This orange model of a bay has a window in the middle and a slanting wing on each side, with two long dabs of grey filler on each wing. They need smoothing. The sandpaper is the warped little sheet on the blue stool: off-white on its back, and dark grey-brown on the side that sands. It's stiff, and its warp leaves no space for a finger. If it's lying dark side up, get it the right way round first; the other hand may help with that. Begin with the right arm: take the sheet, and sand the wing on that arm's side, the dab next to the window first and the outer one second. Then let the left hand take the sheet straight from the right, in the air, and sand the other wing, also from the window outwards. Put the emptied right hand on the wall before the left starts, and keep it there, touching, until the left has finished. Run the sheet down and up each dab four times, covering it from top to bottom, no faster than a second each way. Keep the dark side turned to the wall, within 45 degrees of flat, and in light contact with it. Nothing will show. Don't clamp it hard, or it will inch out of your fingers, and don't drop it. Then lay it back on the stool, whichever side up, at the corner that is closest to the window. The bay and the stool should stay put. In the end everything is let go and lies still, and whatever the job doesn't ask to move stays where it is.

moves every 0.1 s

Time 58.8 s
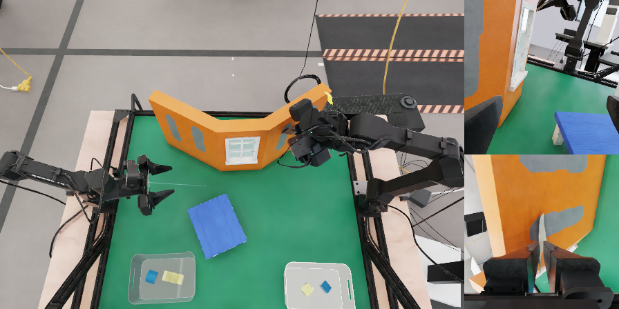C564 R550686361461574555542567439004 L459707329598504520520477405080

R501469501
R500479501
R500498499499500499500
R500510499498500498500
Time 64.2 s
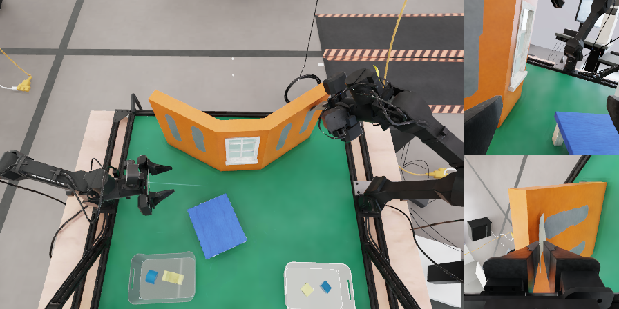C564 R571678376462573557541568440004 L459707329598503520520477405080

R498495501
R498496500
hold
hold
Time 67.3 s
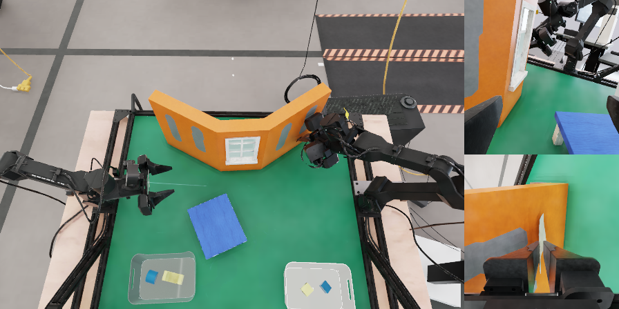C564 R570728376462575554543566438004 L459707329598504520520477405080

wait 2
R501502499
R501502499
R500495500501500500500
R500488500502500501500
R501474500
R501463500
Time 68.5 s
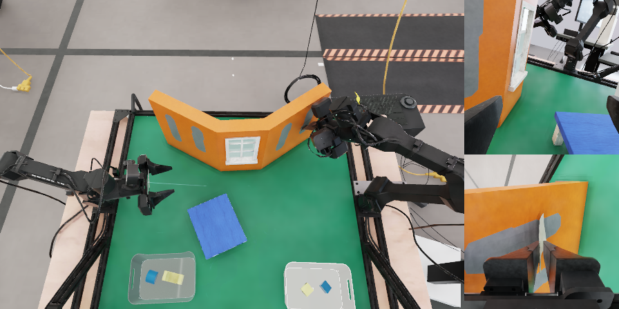C564 R570705376462575555543567439004 L459707329598503520520477405080

R501458500
R501459500
R501459500
R501458500
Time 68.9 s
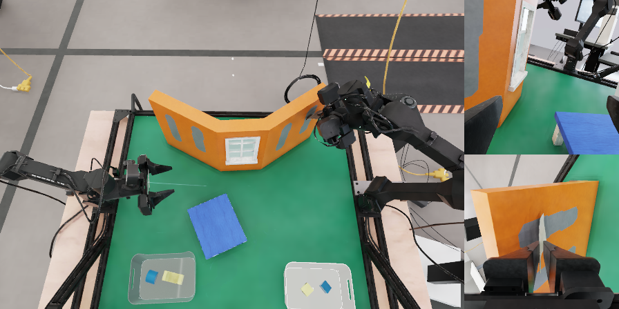C564 R570690376462575555542567439004 L459707329598503520520477405080

R500463500
R501469500
R500485500499500499500
R501498500499500498500
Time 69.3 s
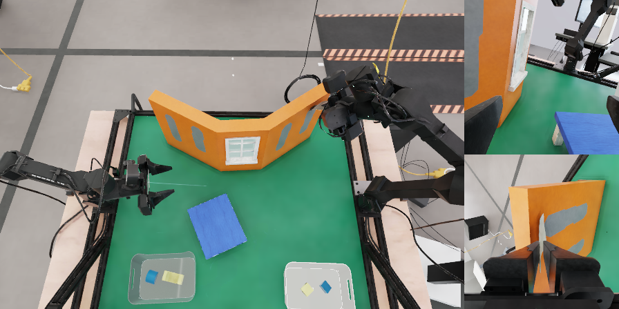C564 R570678376462574555542567439004 L459707329598503520520477405080

R500519500
R500533500
R500542500
R500542500
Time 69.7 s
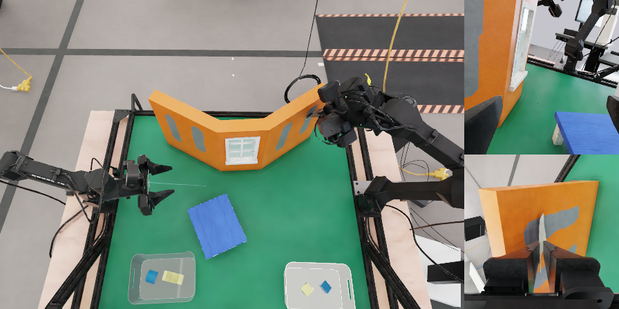C564 R570690376462575554543566438004 L459707329598504520520477405080

R500543500
R500543500
R501543500
R500543500
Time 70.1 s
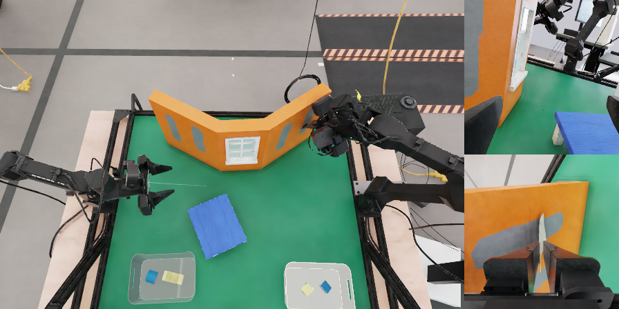C564 R570704376462575554543566439004 L459707329598504520520477405080

R500543500
R501543501
R501541501
R500540500
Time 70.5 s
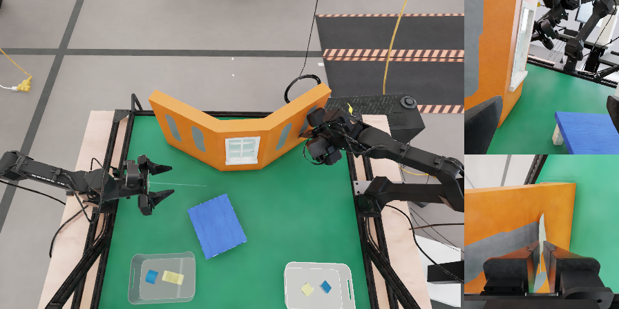C564 R570722376462575554543566439004 L459707329598504520520477405080

R500527500
R500514500
R501493501501501501500
R501481501
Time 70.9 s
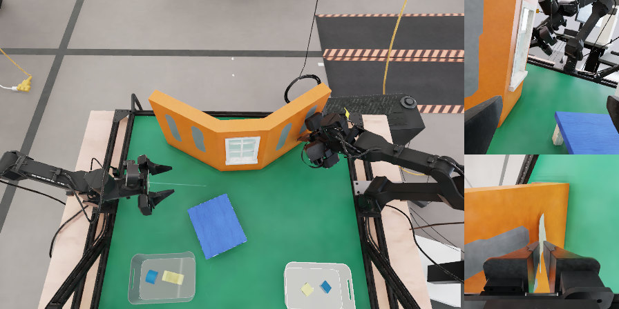C564 R570725376462575554543566438004 L459707329598504520520477405080

R501467501
R501460500
R501457500
R501458499
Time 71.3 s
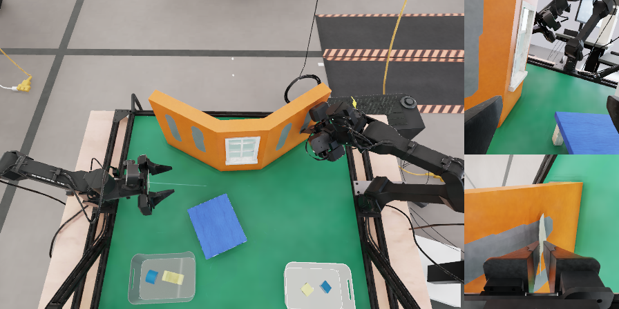C564 R570713376463575554543566438004 L459707329598503520520477405080

R501457500
R501457500
R501458500
R501459500
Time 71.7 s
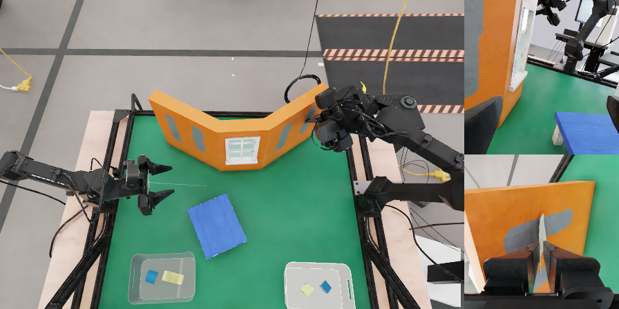C564 R570694376462575554543566439004 L459707329598503520520477405080

R501459500
R501460500
R501469500
R500478501
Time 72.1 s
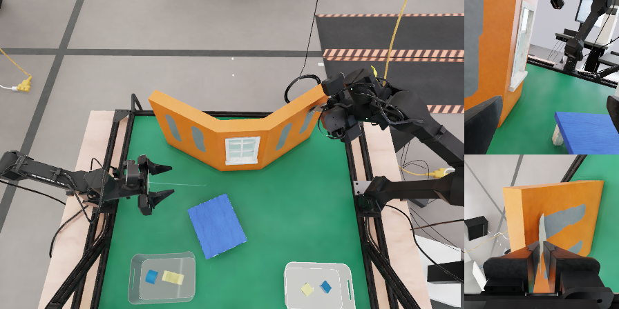C564 R570680376462574555542567439004 L459707329598503520520477405080

R500489501
R500497500
hold
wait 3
R501507500
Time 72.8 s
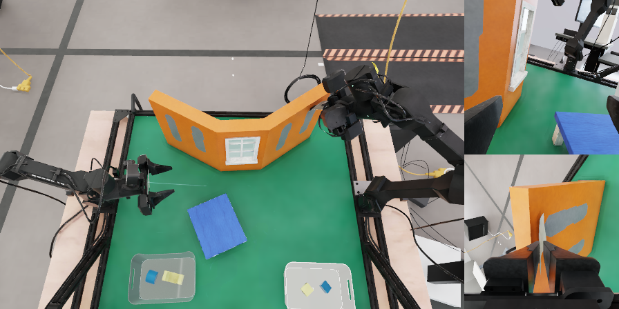C564 R570678376462574555542567439004 L459707329598503520520477405080

R501513499498500499500
R500527499
R500537499
R500542500
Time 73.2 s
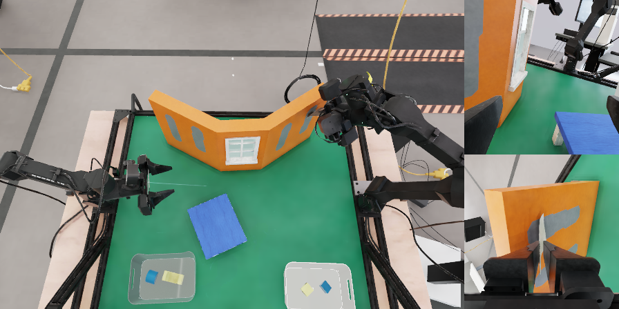C564 R571688376463575554543566438004 L459707329598503520520477405080

R499541500
R500541500
R499542499
R499543499
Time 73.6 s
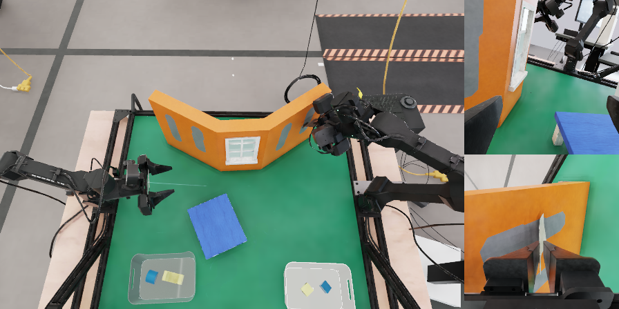C564 R570704376463575554543566438004 L459707329598503520520477405080

R500542500
R500542500
R500541500
R500538500
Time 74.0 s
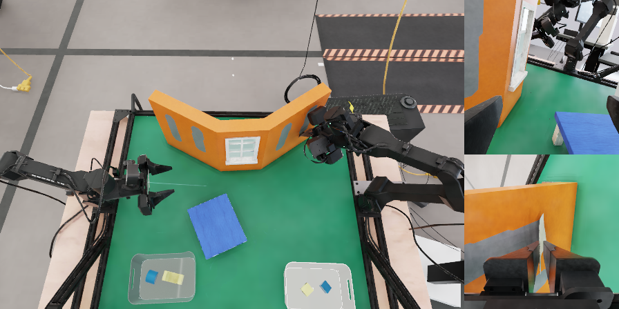C564 R570720376462575554542566438004 L459707329598503520520477405080

R500536500
R499521501501500500500
R499508500
R500488500501500500500
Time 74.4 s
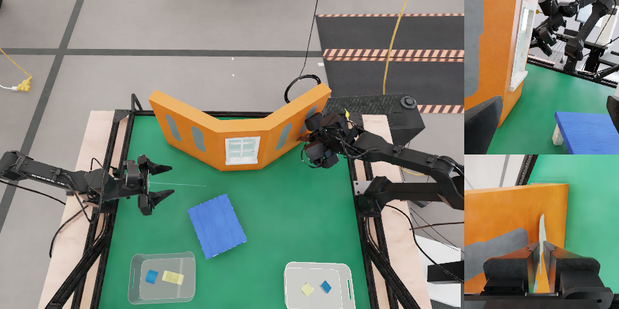C564 R570727376463575554543566438004 L459707329598504520520477405080

R500476500501499501500
R500464500
R500459499
R501457499
